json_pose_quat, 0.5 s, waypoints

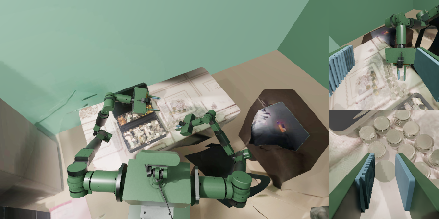R 467 -106 34, 16 59 -79, 97 -25 1, 23. L 462 37 344, 13 -92 -38, -96 -2 -30, 70. Camera -160 -31 1245, 54 2 -84, 6 -100 1
{"right": {"position": [0.467, -0.106, 0.034], "rotation": [0.197, -0.746, -0.581, -0.258], "gripper": 0.023}, "left": {"position": [0.462, 0.037, 0.344], "rotation": [0.292, 0.531, -0.637, 0.476], "gripper": 0.070}}

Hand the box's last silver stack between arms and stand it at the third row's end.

{"right": {"position": [0.466, -0.106, 0.028], "rotation": [0.197, -0.746, -0.580, -0.261], "gripper": 0.000}, "left": {"position": [0.460, 0.035, 0.339], "rotation": [0.296, 0.532, -0.637, 0.472]}}
